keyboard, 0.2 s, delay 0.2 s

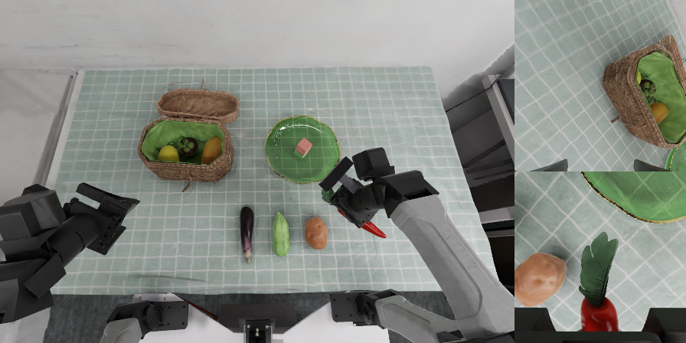R 266 656 98, -10 99 8, 70 1 72, 30. L -294 545 82, -8 82 57, 52 -45 73, 74. Camera 755, 0 94 33, 100 0 0

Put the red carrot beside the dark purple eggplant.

R> a25 r2 s3 e1 l1 x30
